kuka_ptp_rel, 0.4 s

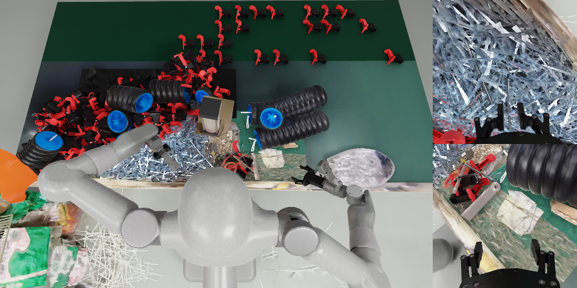R joints -57 55 28 -89 40 -9 60, 244 -386 131, 48 68 -56, 75 -65 -15, 71. L joints -97 58 130 -104 4 -1 -56, 339 288 120, -1 -1 -100, -71 70 0, 20. Camera 31 0 1281, 30 2 -95, 1 -100 -1

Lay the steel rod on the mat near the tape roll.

L: PTP_REL {A1 -3.95, A2 2.39, A3 -1.32, A4 -2.64, A5 -1.47, A6 -0.75, A7 -4.52}
L: GRIP(21.1)
